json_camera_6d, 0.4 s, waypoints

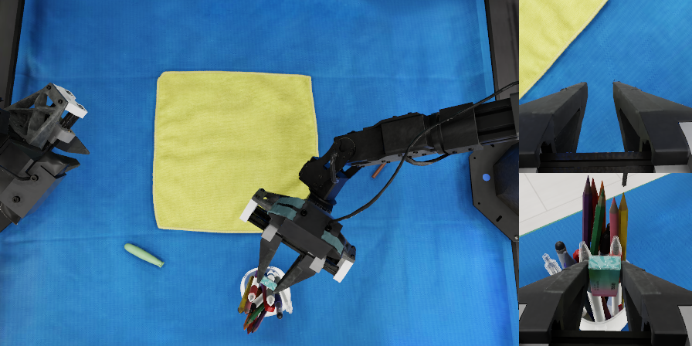R 16 144 622, -49 82 31, -84 -53 7, 20. L -255 -23 640, 36 21 91, -67 74 10, 17. Camera 791, 2 -22 -98
{"right": {"position": [0.016, 0.144, 0.622], "rotation": [-0.222, 0.224, -0.949, -0.844, -0.531, 0.072], "gripper": 0.020}, "left": {"position": [-0.255, -0.023, 0.640], "rotation": [0.648, 0.645, -0.405, -0.671, 0.735, 0.096], "gripper": 0.017}}

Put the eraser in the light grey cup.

{"right": {"position": [0.019, 0.145, 0.642], "rotation": [-0.249, 0.215, -0.944, -0.842, -0.530, 0.101], "gripper": 0.000}, "left": {"position": [-0.255, -0.023, 0.640], "rotation": [0.648, 0.645, -0.404, -0.672, 0.735, 0.095], "gripper": 0.017}}
